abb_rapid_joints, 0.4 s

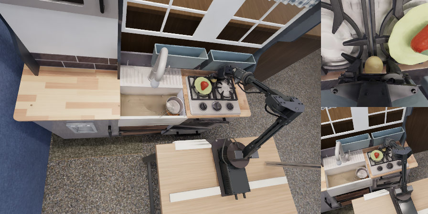R joints -3 25 13 13 33 -9, 399 -6 30, 31 9 -95, 6 99 11, 48. Camera 0 499 700, 32 -26 -91, -9 -96 25
MoveAbsJ [-3.2,24.6,12.6,12.9,33.0,-9.2], vmax, fine, tool0;
g_MoveTo 47.8;

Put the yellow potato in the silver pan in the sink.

MoveAbsJ [-3.3,24.5,12.7,14.0,33.0,-10.8], vmax, fine, tool0;
g_MoveTo 39.4;
